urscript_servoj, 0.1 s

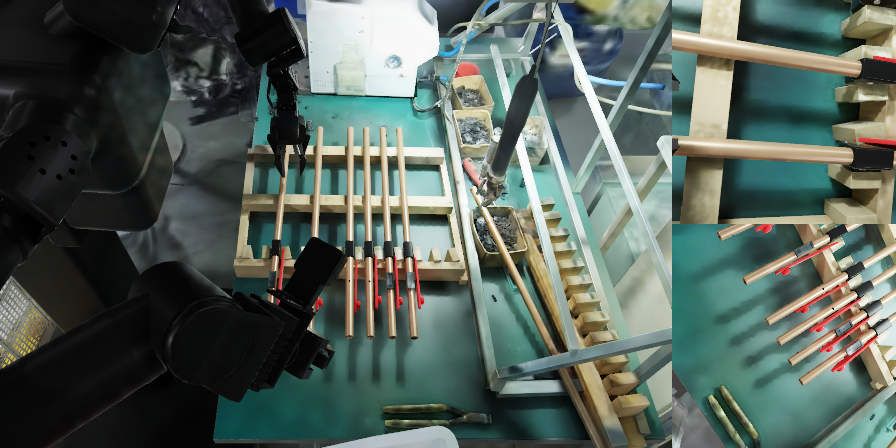R joints -45 -98 41 -138 -66 57 34, 330 -300 334, 21 37 -91, 87 -49 0, 29. L joints -22 82 -64 -139 24 45 -26, 228 228 116, 4 -35 -93, -99 -14 1, 28. Camera 384 -610 1039, -4 60 -80, 100 6 0
servoj([-0.7826, -1.7104, 0.7236, -2.4121, -1.1433, 0.9953, 0.5897]) # right
rq_move(185) # right
servoj([-0.3924, 1.4286, -1.1257, -2.4318, 0.4155, 0.7856, -0.4560]) # left
rq_move(187) # left

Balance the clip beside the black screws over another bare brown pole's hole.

rq_move(184) # right
servoj([-0.3860, 1.5116, -1.1250, -2.3930, 0.4148, 0.7070, -0.4749]) # left
rq_move(183) # left
